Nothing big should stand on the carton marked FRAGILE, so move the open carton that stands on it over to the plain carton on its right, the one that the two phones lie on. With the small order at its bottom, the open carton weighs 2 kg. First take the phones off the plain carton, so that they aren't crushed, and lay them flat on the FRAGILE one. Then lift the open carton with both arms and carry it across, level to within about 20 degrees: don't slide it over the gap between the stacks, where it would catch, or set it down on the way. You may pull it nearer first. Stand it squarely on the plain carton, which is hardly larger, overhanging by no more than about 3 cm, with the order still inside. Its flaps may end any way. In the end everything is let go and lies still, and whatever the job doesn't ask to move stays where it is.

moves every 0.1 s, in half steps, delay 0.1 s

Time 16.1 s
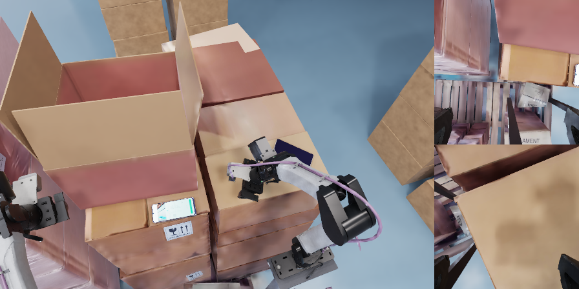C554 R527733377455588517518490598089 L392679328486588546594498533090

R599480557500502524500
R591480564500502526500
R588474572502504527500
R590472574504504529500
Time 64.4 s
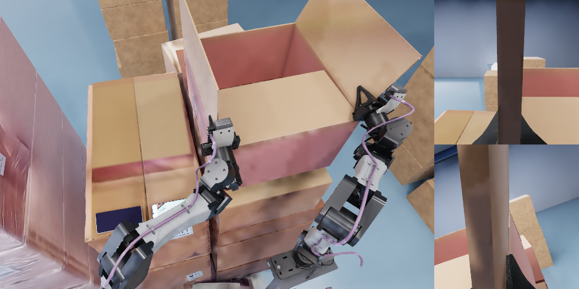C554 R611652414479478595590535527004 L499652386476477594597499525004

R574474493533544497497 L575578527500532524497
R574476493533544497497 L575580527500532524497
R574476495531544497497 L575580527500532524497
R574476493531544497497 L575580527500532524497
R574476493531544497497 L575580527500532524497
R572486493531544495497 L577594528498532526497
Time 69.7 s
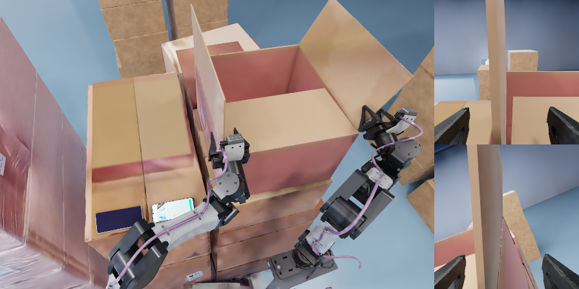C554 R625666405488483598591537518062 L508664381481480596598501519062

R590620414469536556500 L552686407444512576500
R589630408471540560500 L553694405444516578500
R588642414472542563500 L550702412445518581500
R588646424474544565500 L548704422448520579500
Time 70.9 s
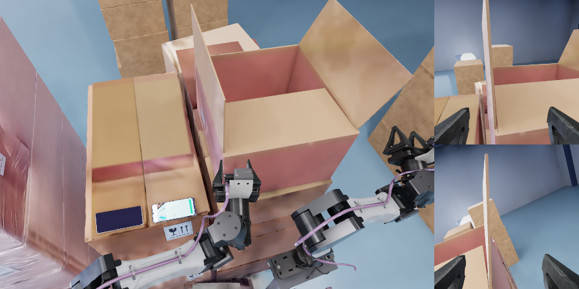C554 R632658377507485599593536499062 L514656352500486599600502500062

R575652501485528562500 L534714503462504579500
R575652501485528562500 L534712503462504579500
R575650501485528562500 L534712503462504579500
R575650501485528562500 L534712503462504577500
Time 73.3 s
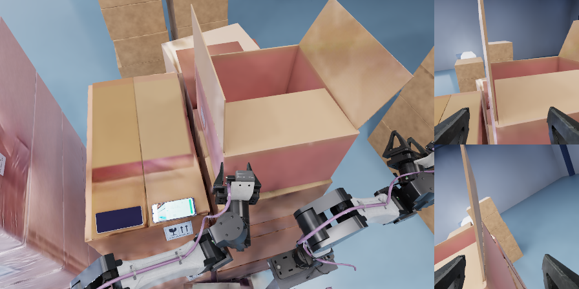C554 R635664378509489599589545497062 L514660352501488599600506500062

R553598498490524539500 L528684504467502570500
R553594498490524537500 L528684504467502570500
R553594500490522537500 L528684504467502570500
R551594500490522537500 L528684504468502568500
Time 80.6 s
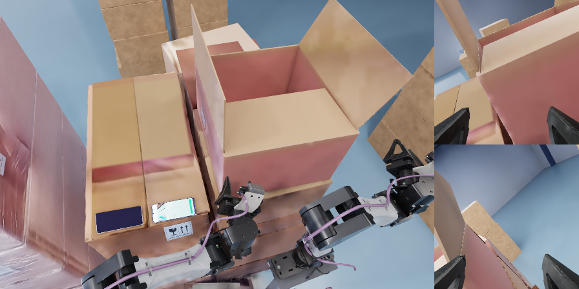C554 R642677377521496598579560485062 L518683353504504600593536495062

done
